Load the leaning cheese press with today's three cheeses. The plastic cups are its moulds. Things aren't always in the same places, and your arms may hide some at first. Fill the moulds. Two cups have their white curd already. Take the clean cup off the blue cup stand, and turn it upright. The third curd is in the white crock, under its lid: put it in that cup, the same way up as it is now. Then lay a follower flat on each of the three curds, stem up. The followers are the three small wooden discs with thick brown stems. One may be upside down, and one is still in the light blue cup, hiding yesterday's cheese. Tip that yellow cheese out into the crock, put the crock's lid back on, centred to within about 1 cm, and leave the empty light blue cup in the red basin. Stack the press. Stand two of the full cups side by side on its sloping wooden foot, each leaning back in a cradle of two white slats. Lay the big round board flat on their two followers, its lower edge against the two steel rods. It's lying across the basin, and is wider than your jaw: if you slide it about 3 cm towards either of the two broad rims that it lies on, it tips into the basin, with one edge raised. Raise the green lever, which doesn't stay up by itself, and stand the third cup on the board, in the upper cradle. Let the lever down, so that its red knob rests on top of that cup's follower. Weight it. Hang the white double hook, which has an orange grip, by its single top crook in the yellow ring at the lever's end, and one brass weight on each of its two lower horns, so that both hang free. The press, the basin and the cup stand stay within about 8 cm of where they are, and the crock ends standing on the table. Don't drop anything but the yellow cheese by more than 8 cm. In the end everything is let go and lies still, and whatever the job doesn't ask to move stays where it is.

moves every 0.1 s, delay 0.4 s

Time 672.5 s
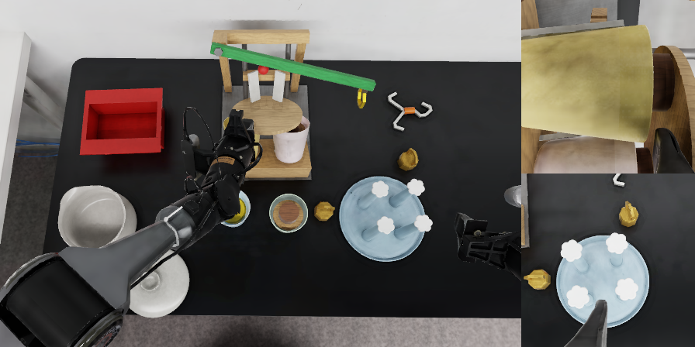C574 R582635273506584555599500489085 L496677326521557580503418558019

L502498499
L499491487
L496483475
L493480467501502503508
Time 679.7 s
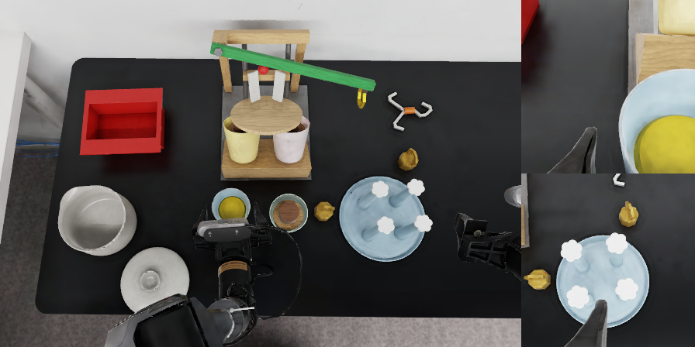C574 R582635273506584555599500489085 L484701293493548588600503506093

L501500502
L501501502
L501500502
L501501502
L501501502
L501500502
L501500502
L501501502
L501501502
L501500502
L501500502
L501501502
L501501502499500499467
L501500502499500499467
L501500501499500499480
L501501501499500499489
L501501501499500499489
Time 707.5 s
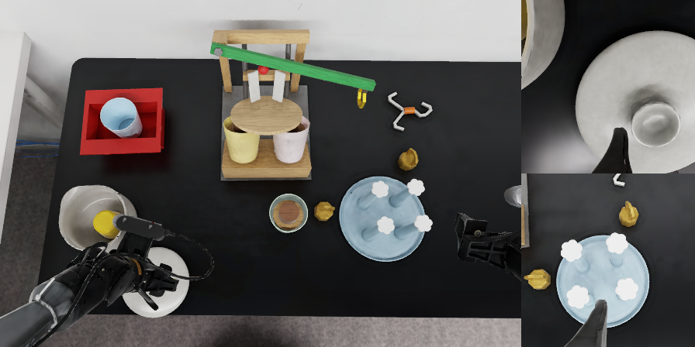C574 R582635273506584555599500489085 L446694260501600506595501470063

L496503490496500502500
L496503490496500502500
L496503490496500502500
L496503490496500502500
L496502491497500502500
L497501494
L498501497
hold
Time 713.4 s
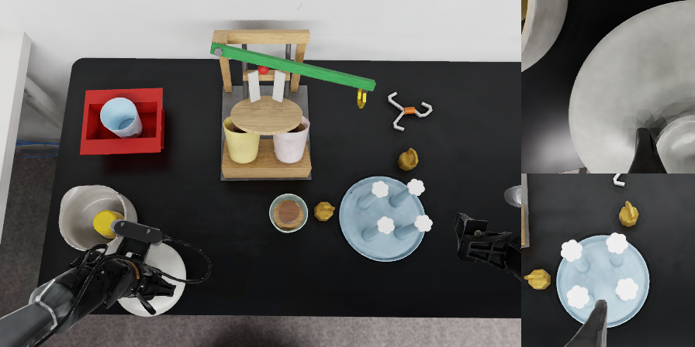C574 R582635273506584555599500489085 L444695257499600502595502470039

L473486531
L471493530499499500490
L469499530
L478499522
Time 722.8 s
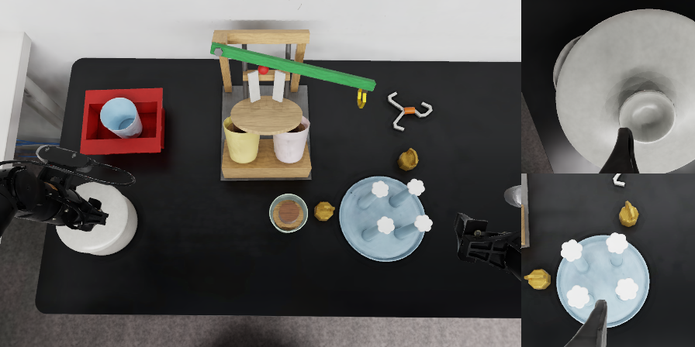C574 R582635273506584555599500489085 L420680286503600507596499471058

L544501499516500492508
L545501497516500492508
L545501496515500491505
L531498499511500493500
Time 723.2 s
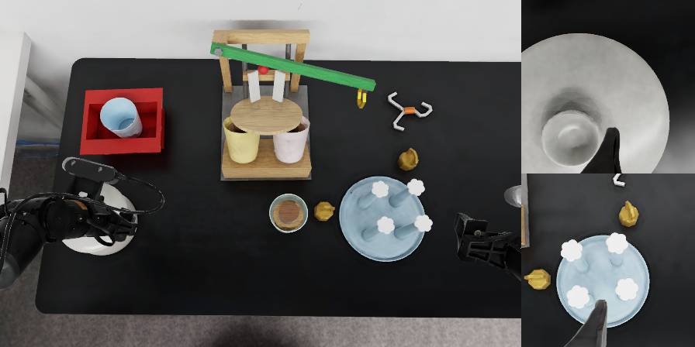C574 R582635273506584555599500489085 L434682285509597522595498470071

L531498499511500493508
L536499496512501493508
L543500493513502492500
L530499496510501494500
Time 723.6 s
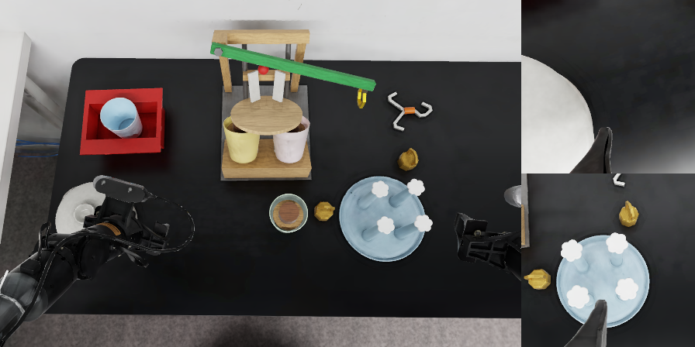C574 R582635273506584554599500489085 L448685282516592535595495469079

L531501496510500494506
L536503495511501495506
L543504493512502494500
L530501497509501496500
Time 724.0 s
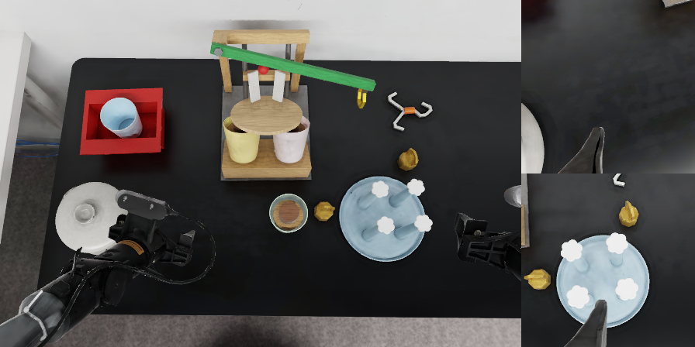C574 R582635273506584554599500489085 L459685280523587544594492466086

L530500498510501496500
L536501498512501496500
L544502498514500495500
L533499501511499495500
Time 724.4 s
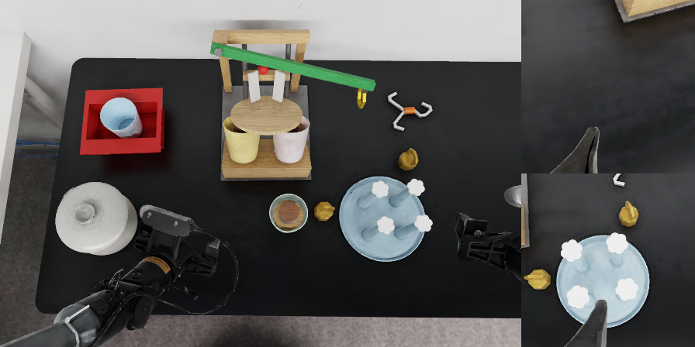C574 R582635273506584554599500489085 L470687278528580552593491464091

L535497503512498495500
L539499503513498495500
L545500503515498495500
L546501504517497495500
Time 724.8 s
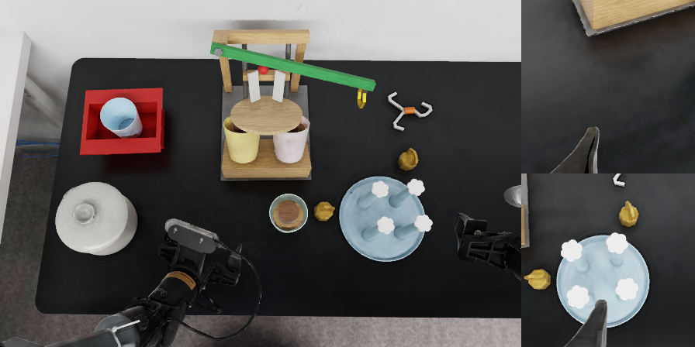C574 R582635273506584554599500489085 L480690276531574560592494461091

L543501504516496496500
L537500503515495496500
L528499502511496497500
L523499503510496498500
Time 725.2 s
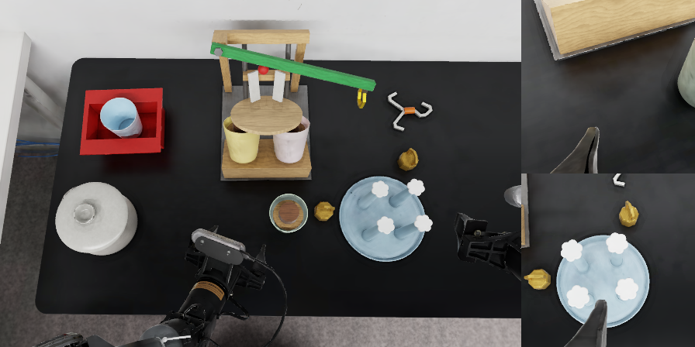C574 R582635273506584554599500489085 L489692276531566568592496461091

L520499504509497498500
L518499504508497498500
L516498504507498497500
L515498503506498497500
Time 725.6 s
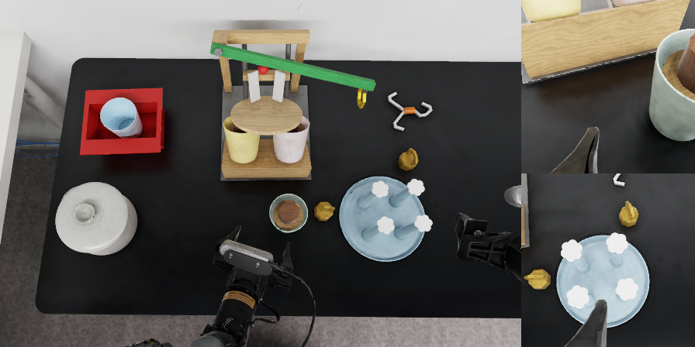C574 R582635273506584554599500489085 L501694277529554579594500466091

L514498502506498498500
L514497502506498498500
L514497502506498498500
L512497501505499498500
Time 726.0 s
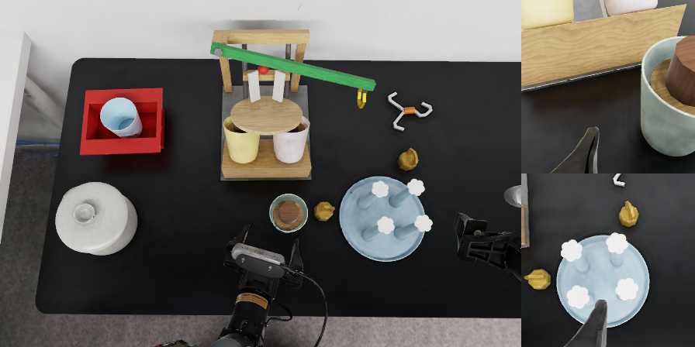C574 R582635273506584554599500489085 L505696278526549583595502469091

L509495500504500498500
L507495500502501498500
L507494500
L507494500
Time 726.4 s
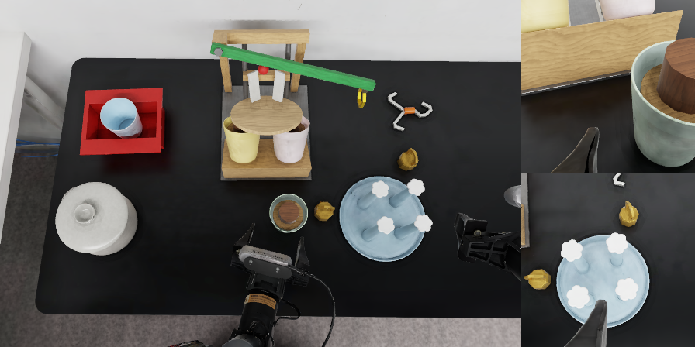C574 R582635273506584554599500489085 L508697279524544587596503473091

L507494500
L507494500
L507494500
L507494500
L507495500
L506495500
L504496499
L503496499
L503496499
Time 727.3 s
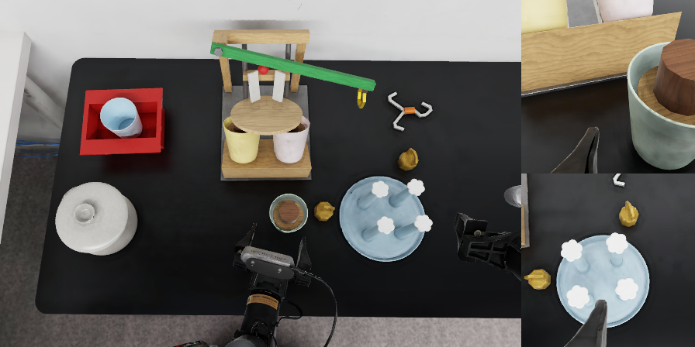C574 R582635273506584554599500489085 L508697280523543587596503473091

L504496499
L503496499
L503496499
L503496499
L503496499
L503496499
L503497500
L502497500
L502498500
L502498500
L502498500
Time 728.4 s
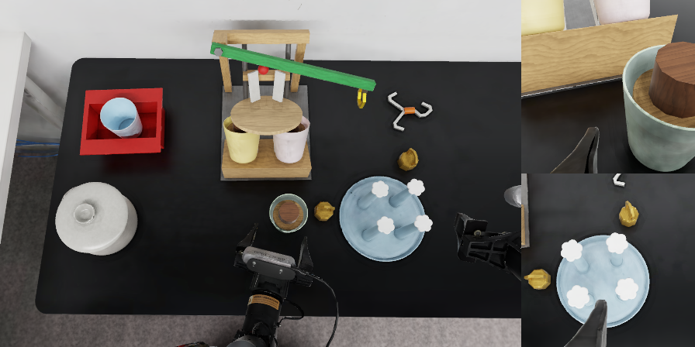C574 R582635273506584554599500489085 L509697279524543587596502473091

L502498500
L505502509
L507506517
L506507515
L502511516
L502513515
L502513514
L501513513
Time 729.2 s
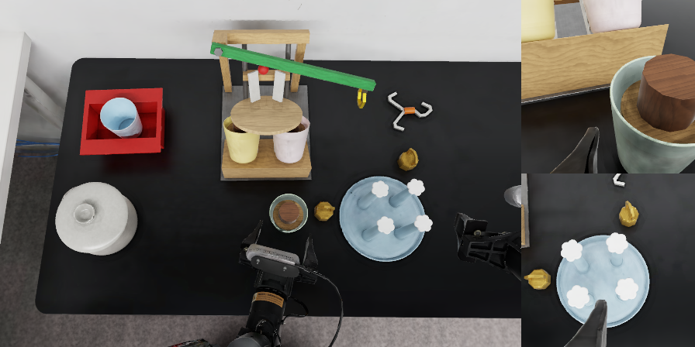C574 R582635273506584554599500489085 L511696281525541588596500472091

L500512511
L500512510
L500511508
L500511507
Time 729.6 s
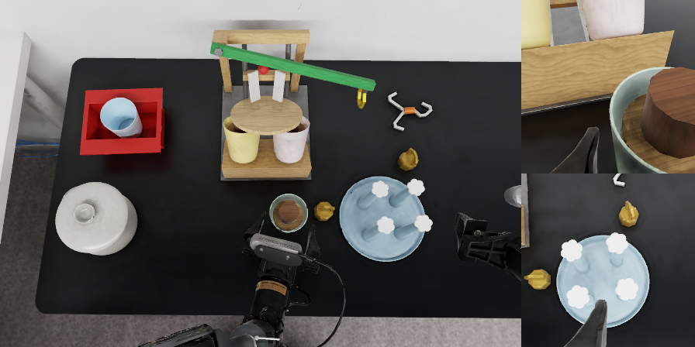C574 R582635273506584554599500489085 L513698286525540588596500472091

L500511507
L500511508
L499510506
L498509504
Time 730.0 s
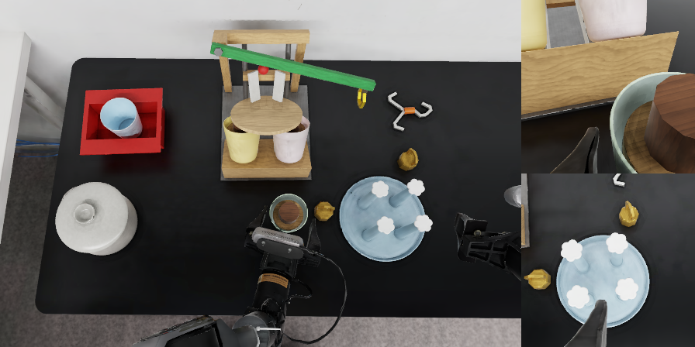C574 R582635273506584554599500489085 L514699289525540588596500472091

L497508502
L497508502
L497508502
L497508501
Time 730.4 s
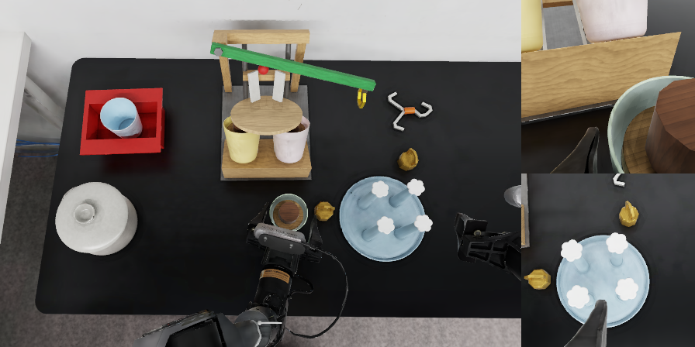C574 R582635273506584554599500489085 L515700291525540588596500472091

L497507501
L497507501
L497508501
L497507501
L497507501
L498507501
L497508501
L497507501
L497507501
L497508501
L497507501
L497507501
L497507501
L497507501
L497507501
L498507501
L498505501
L499503500
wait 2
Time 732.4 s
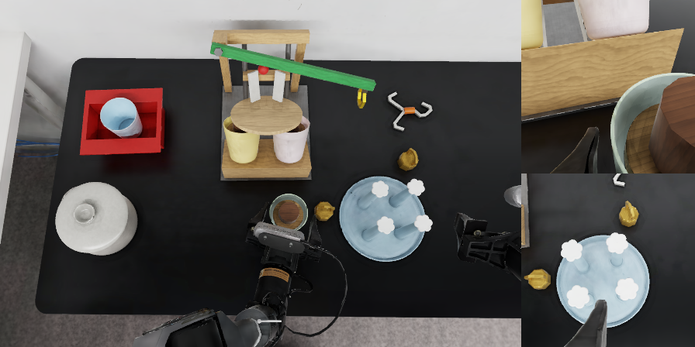C574 R582635273506584554599500489085 L514701291525541588596501472091

R492506512504497500484 L500501500500500500468
R485512524507494499484 L500500500500500500468
R480515533510492499491 L500500500500500500481
R487511525508494499500 L500500500500500500489
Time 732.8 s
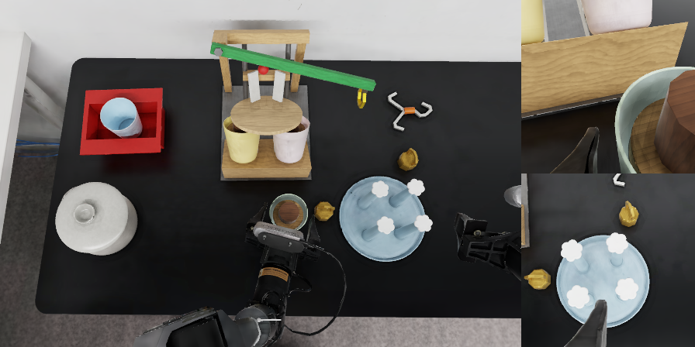C574 R582635273506584554599500489085 L514702291525542587596501472091

R486512526508494499483 L500500500500500500489
R483515528508493499483 L500500500500500500489
R478518533510492499491
R484513526508494499500
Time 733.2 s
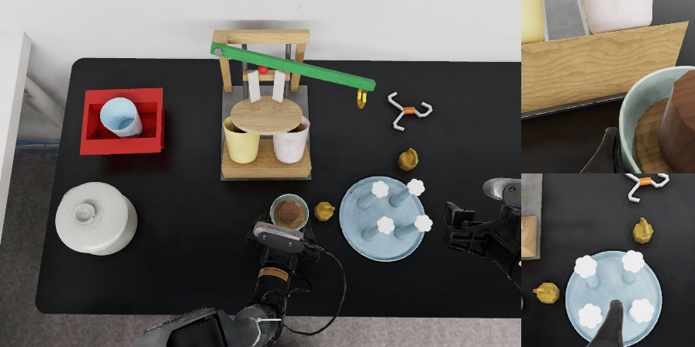C574 R578638278503580560600501494070 L514702291525542587596501472071

R483513526509494499483
R480513528510493500483
R476516533511491500491
R482511525508493500500
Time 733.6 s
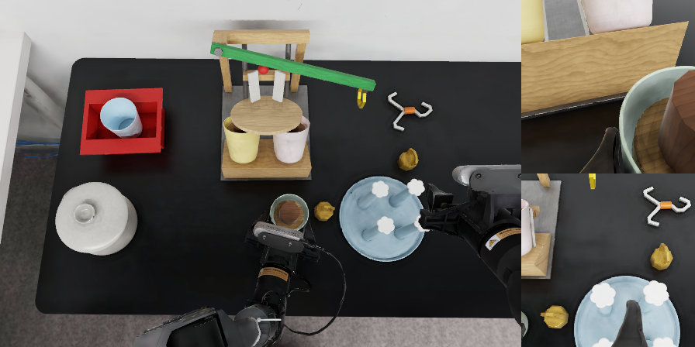C574 R573643287499575566600500501054 L514702291525542587596501472071

R481511525509493501483
R479512528510492501483
R475515533511490502491
R481510524509492501500
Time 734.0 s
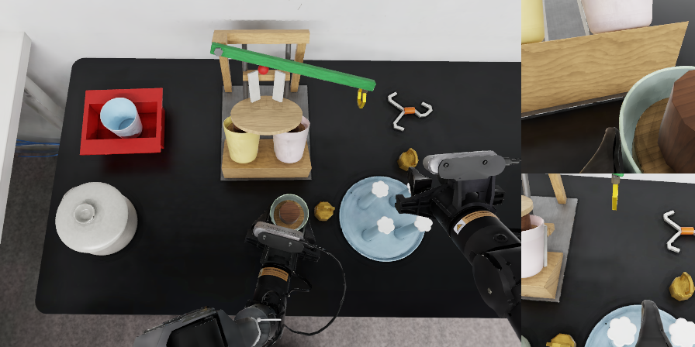C574 R566649297494569572600500509038 L514702291525542587596501472071

R480510524509491502487 L502489500499501499490
R478512527510489503487 L503479500498501498490
R475515533511487504494 L504470500497502497490
R481507525509490503500 L503471501499501497490
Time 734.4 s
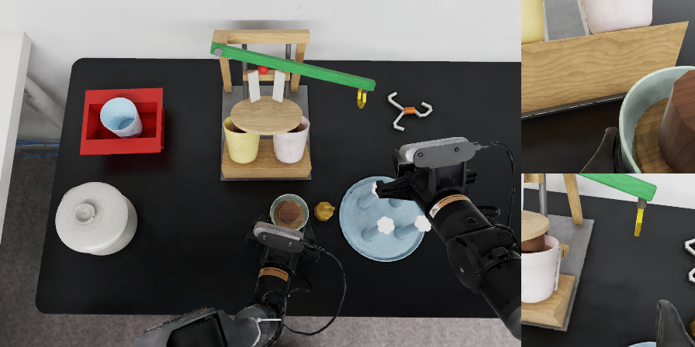C574 R560654307488562577599499516021 L514702291525542587596501472071

R483505527510490503493 L506466502498502494490
R484508531511490504493 L509462502496503492490
R483512534512488505500 L510460501494504491490
R482513535512487505500 L515456500493507489490
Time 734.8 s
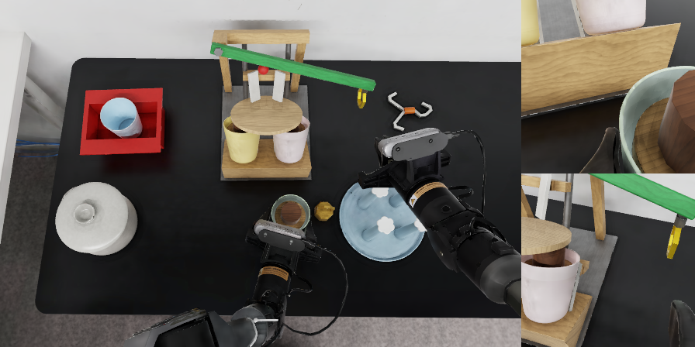C574 R554660315477556580596500527007 L515699290527546585595500470071

R482514536512487505500 L517456498492508488490
R485511531511489504500 L516461498492508489490
R484510531509491504500 L517458496491509488490
R482510533508493502500 L518455495490510488490
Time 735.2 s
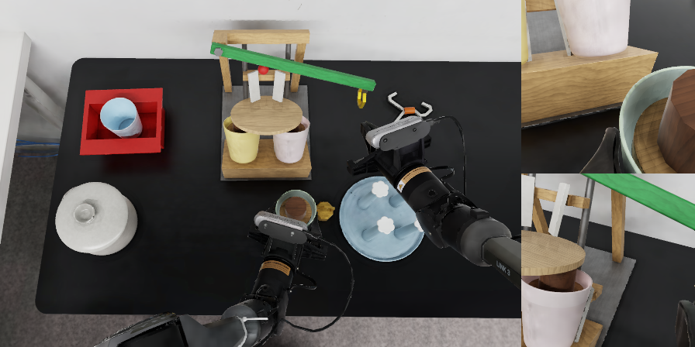C574 R549666324467547582593501537000 L517691290533550580594491467071

R485506527506495502500 L515461496492508489490
R487501525504496501500 L516457496493509490490
R488495524503497501500 L518452496492511490490
R489494521503498500500 L517453497493510490490
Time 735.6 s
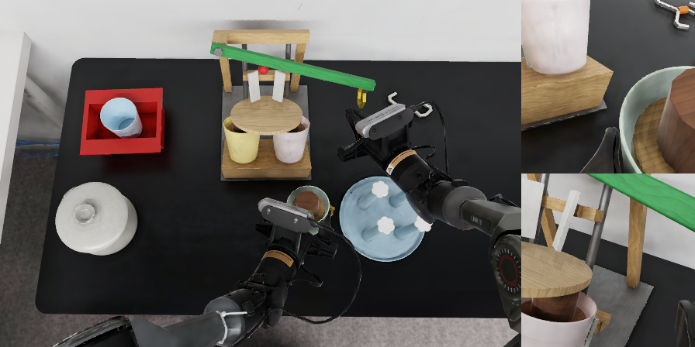C574 R544672335456538581588501547000 L523681288545555570589477460071

R495488520 L516446500492511492490
R501481521 L515442502491513493490
R505472524 L511443508491513497490
R504476517 L504454510494508500490
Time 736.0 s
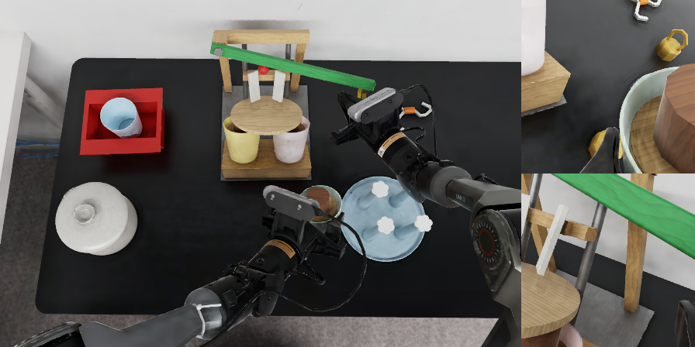C574 R542673344454534582587500549000 L527672286557559557582466454071

R507469518 L497458517494505505490
R506467518 L489464526496500509490
R506463521 L485466534497498510490
R505465519 L484474535498495510490
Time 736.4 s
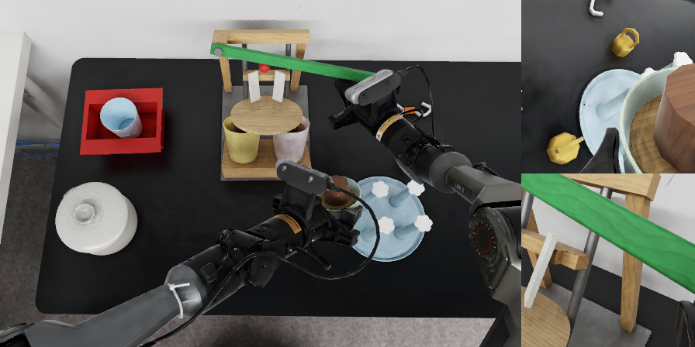C574 R541670350452535581586500551000 L532660287566563541574456449071

R504466518 L481483537498493510490
R503467517 L480488537499491510490
R502467518 L479488539500490510490
R502473513 L485488528501492506490
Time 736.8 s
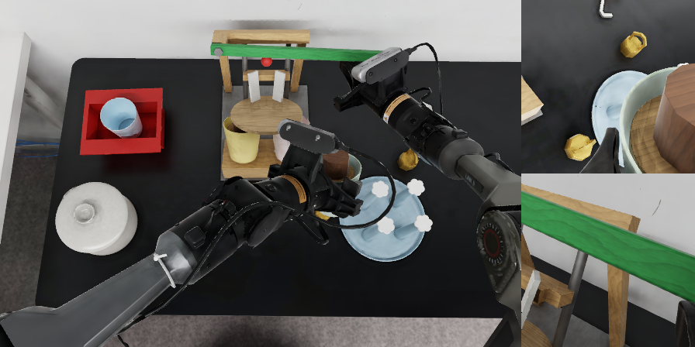C574 R542662356452535580586500551000 L528650295559572536577462449071

R501473513 L484489528501491505490
R500471514 L483491531502490506490
R499467517 L480492537502488507490
R500474512 L484491528502491504490
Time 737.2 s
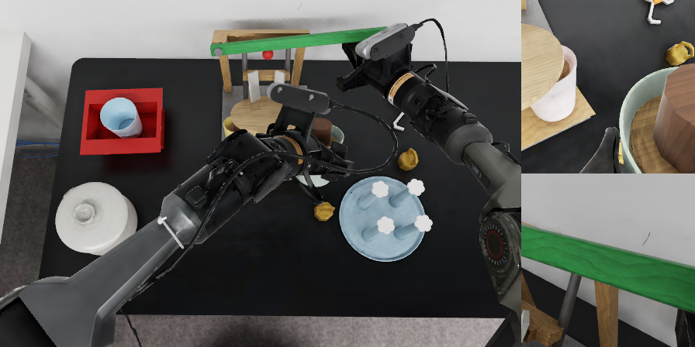C574 R542655361452535580586501551000 L521649307545581538586473457071

R498476512 L483494528502490504490
R495476513 L482496530503489504490
R494472515 L481497533503488505490
R496477512 L484496526503490503490
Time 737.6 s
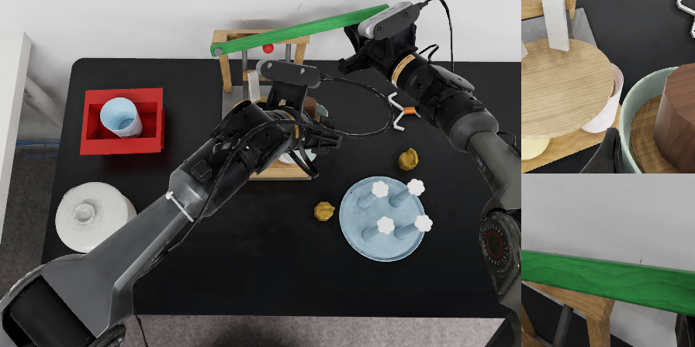C574 R542648365452535581586500551000 L515650316533585542592481466071

R497484507 L487497522503492502490
R499491504 L490498518503493501490
R499493502 L492498517503494501490
R499493502 L493497515503495501490
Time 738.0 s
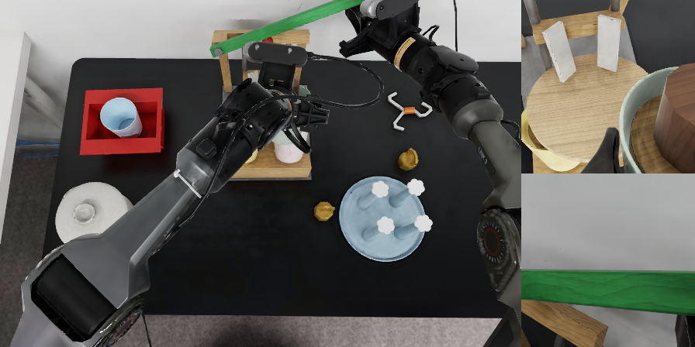C574 R541643369452534581586500551000 L509653325522587545596489476071

R499493502 L494495513503495500490
R499493502 L495493511503496499490
R500493502 L496492510503496499490
R499493502 L497492510503497499490
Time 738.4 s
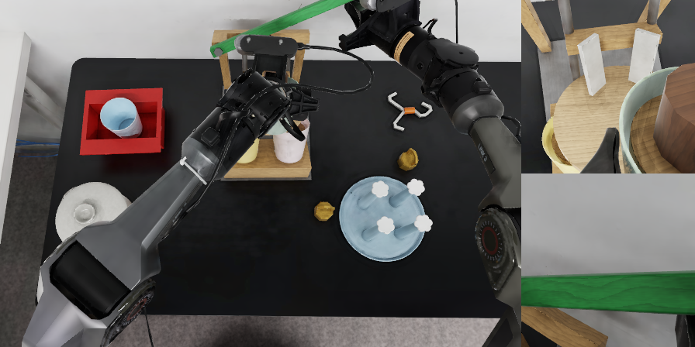C574 R541641370452535581586501551000 L506656330515587547598493482071

R500493501 L497492510503497499490
R500494501 L496492509502497499490
R500494501 L497490507502498499490
R500494501 L499488505503498498490
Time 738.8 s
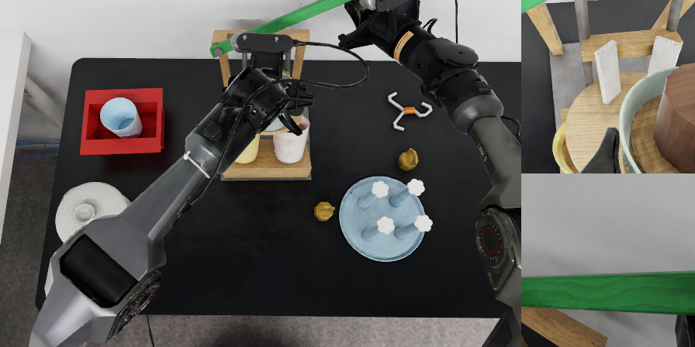C574 R541641370452535581586500551000 L504658333511587548599495486071

R500494501 L500487503503499498490
R500494501 L501487503503499498490
R500494501 L502487503503499498490
R500494501 L502487503503499498490
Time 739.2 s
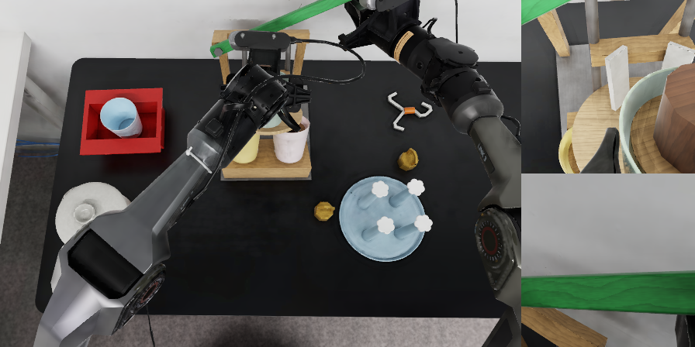C574 R541641370452535581586500551000 L503660335509588547599496488071

R499494501 L501487502503499498490
R499494501 L502487502503500498490
R500494501 L502487502503500498490
R500495501 L502488502503500498490
R500495500 L502487502503500498490
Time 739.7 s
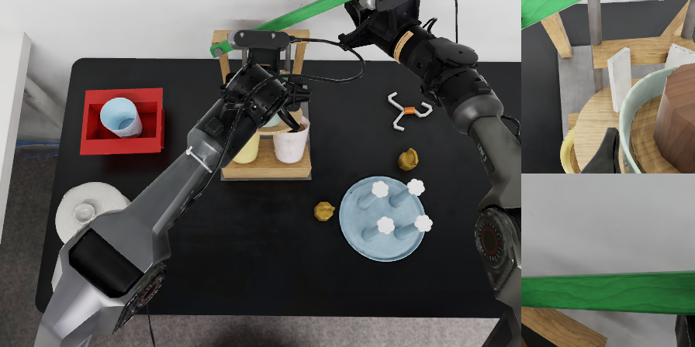C574 R541641370452535581586500551000 L502660335509587548599497488071

R500496500 L502487502503500498490
R500496500 L502488502503500498490
R500496500 L502487502503500498490
R500496500 L502487502503500498490
R500496500 L502487502503500498490
R500496500 L502487502503500498490
R500496500 L502487502503500498490
R500496500 L502488501502500498490
R500496500 L502489501502500498490
R500496500 L502490501
R500496500 L501492501
R500496500 L501492501
R500496500 L501492501
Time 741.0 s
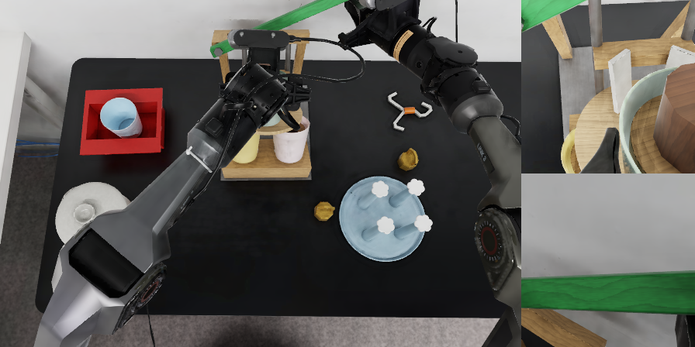C574 R541641371453534581586500551000 L502659336509587548599497488071

R500496500 L502492501
R500496500 L501492501
R500496500 L501493500
R500496500 L501494500
R500497500 L501494500
R500497500 L501494500
R500497500 L501494500
